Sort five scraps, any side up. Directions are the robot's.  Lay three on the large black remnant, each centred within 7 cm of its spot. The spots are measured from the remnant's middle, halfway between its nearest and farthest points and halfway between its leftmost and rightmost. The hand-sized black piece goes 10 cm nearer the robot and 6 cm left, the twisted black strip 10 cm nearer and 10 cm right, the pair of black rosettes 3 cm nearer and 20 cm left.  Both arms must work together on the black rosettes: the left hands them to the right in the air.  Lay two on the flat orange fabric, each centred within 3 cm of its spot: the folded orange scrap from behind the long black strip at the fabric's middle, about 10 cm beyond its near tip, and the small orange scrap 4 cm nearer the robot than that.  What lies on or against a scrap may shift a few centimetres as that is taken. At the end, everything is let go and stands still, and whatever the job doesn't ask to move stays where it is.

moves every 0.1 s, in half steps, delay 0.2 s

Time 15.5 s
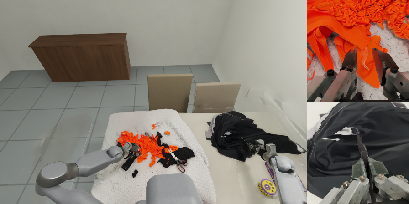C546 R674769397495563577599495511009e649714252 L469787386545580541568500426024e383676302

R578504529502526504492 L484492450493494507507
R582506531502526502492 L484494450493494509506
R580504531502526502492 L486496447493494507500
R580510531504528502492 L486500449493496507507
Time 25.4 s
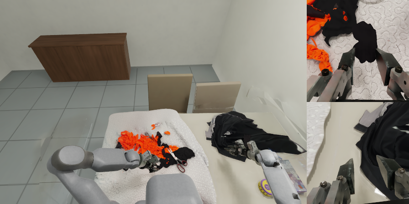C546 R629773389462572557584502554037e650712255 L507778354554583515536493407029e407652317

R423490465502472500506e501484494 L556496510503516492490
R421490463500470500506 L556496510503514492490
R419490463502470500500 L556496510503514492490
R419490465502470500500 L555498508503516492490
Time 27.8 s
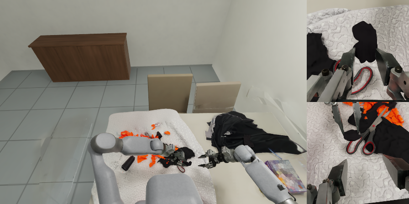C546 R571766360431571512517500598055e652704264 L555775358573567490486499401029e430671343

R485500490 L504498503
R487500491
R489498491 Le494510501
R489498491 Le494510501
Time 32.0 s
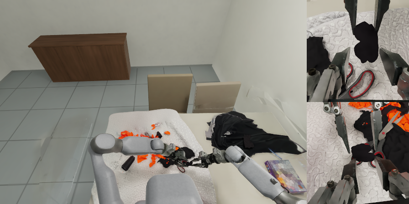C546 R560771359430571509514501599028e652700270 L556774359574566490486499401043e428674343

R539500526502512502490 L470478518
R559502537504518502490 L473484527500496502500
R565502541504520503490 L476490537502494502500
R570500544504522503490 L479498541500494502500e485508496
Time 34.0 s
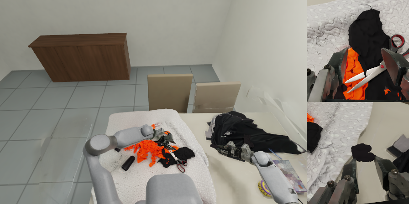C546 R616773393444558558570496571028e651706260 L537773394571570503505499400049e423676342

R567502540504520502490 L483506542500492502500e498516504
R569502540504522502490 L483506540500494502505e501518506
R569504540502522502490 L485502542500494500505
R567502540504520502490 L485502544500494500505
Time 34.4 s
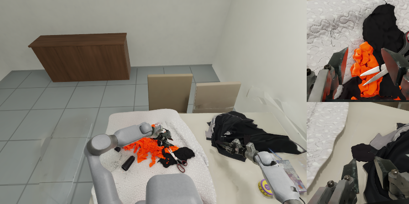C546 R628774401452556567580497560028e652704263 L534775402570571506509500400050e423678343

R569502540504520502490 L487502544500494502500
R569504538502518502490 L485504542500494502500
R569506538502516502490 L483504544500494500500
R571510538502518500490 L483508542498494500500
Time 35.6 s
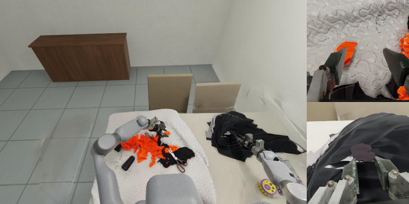C546 R665781423481546586598501521028e650695287 L524780426566573515522500402055e428686346

R514554502 L491514527500494500500
R506532501498500498514 L494510517
R502512500498498498513 L497504506
R502498504500498498512
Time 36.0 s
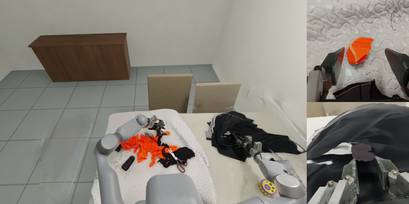C546 R668790423484547587598501517028e648696294 L522782431565574517526500403059e430689348

R502496504500500498505
R500496504
R498496504e497494508
hold
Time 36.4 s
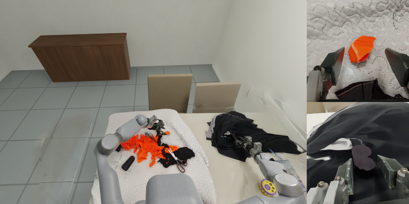C546 R668790424484547587598500518040e648696295 L522782431565574517526500403059e430689348

R494484501
R496466502
R498460502
R496476500
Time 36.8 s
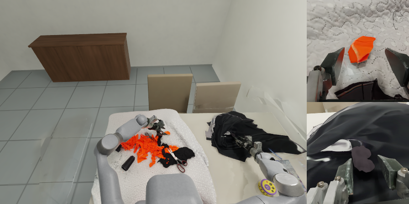C546 R669787424484548586598500518040e648695294 L522782431565574517525500403059e430690348

R494482501 Le492512499
R494486499 Le492512499
R496484498
R496486498
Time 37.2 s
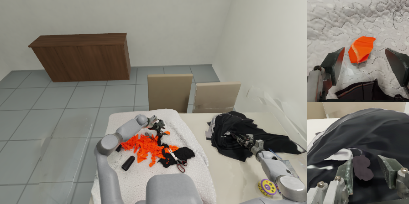C546 R669783424485547587598500518040e649694290 L522782431566573517525500403059e430690348

R496486498
R494484499
R494486501
R494490501
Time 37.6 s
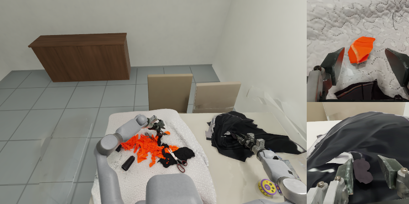C546 R669780424485548587598500518040e650694288 L522782431566574517525500403059e430691348

R494498501
R494502499
R494502499
R494502499
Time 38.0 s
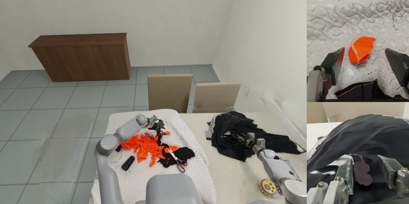C546 R669778424485547587598500518040e650694287 L522782431566573517525500403059e430691348

hold
hold
hold
hold
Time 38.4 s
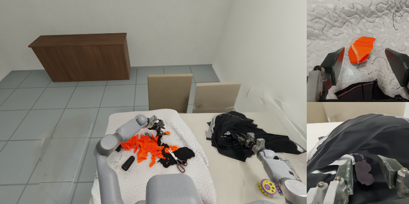C546 R668779424484547587598500518040e650694287 L522782431566574517525500403059e430691348

hold
L502506502
L504510503500498502500
L506512503
L508512503
L507514505500498500500
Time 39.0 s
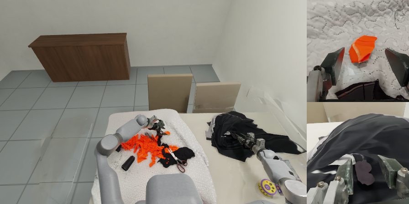C546 R668779424484547587598500518040e650694287 L523783432565574518526500403059e430692348

L505512505
L505512505
L505512505500498500500
L504512503e500520500
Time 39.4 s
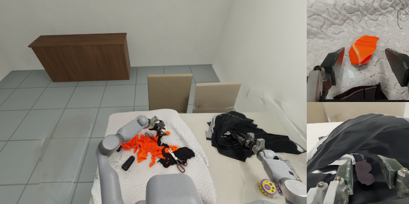C546 R668779424484547587598500518040e650694287 L523786432565574518527500404059e431694348

L504512502e498520500
L504512503
L500512504
L502510502
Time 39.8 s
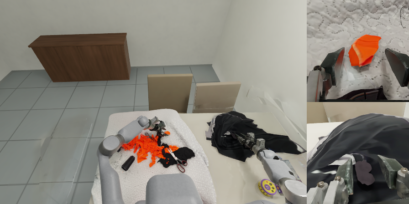C546 R668779424484547587598500518040e650694287 L524788433564574519528500404059e432696349

L502512500
L502512500
L500512502
L500510502
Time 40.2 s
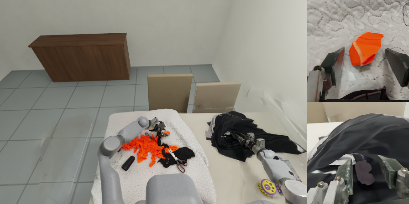C546 R668779424484547587598500518040e650694287 L524790433565574519528500404059e432698349

L500510500
L500512500e498516498
L502512500e498518498
L500500500
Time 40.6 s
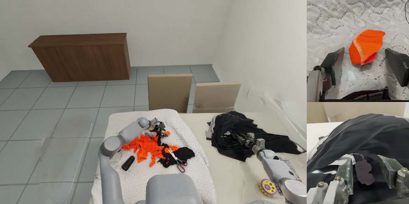C546 R668779424484547587598500518040e650694287 L524792433565574519527501404059e432699349

L500500500
hold
hold
L500502500502500500460
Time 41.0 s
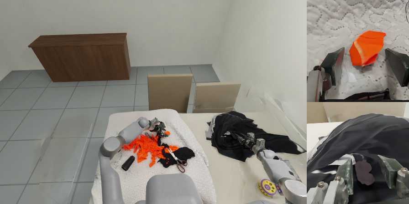C546 R668779424484547587598500518040e650694287 L524792433565574519528500404060e432700349

L500502500502500500460
L502502498500500500460
L500502500500500500463
L500502500500500500463
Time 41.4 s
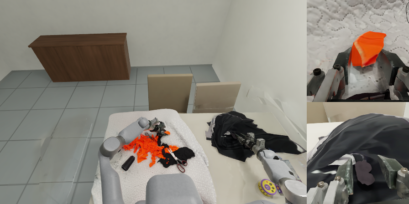C546 R668779424484547587598500518040e650694287 L525791433565574519528501404038e432700349

L500502498500500500463
L500484498
L500466500
L500428502
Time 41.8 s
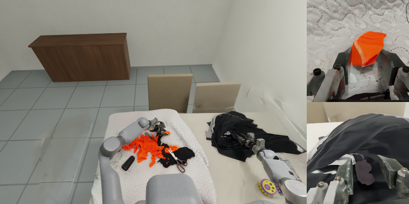C546 R668779424484547587598500518040e650694287 L524791433565574519528500404038e431699349

L502400504
L504426503
L506468501
L504498498
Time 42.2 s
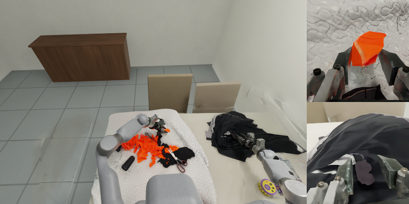C546 R668779424484547587598500518040e650694287 L524777434565574520528501404038e429694348

hold
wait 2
R479500496 L485496490
R457500491498500500500 L470496481500500502490
R432498486496500502500 L457496475
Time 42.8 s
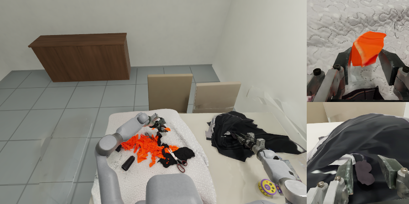C546 R668779424485547587599500517040e650694285 L524778432565574519528500404038e427692347

R424492489496500502500 L456496467498502502490
R418490490496500502500 L452498465
R420488491 L452498465498500504490
R420490489498500502500 L452498465
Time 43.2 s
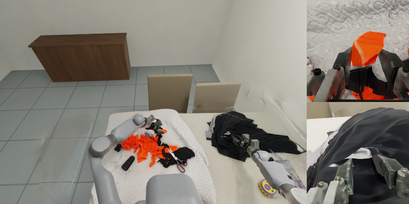C546 R655780420486551585599500516040e651697277 L514777427564575518528500404038e419689343

R422494487496500500500 L456496465
R418492488496500500500 L452498467500502502490
R420492487 L452498465
R420492487496498500500 L454496465500500502490
